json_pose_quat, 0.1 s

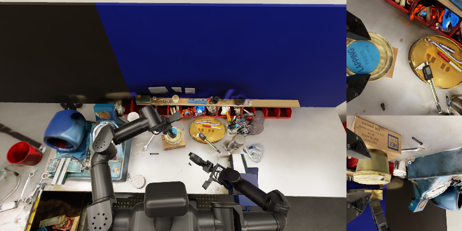R 365 -141 199, 56 81 -17, 10 14 99, 60. L 515 -18 256, 15 -31 -94, -90 -43 0, 60. Camera 61 -39 1402, 45 2 -89, 2 -100 -1
{"right": {"position": [0.365, -0.141, 0.199], "rotation": [0.193, 0.230, 0.729, 0.615], "gripper": 0.060}, "left": {"position": [0.515, -0.018, 0.256], "rotation": [0.092, 0.833, -0.526, 0.148], "gripper": 0.060}}

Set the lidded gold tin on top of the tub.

{"left": {"position": [0.517, -0.020, 0.246], "rotation": [0.092, 0.831, -0.529, 0.149], "gripper": 0.019}}
